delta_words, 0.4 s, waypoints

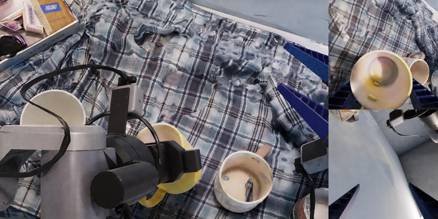R 153 566 262, -86 -25 45, -26 -54 -80, 102. L 3 748 195, 34 87 36, 93 -36 0, 83. Camera 871, 0 94 35, 100 0 0

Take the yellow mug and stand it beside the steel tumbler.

R down 2 near 2 tipleft 1 open 2 L left 5 down 31 near 1 tipaway 6 cw 6 tipleft 11 close 22
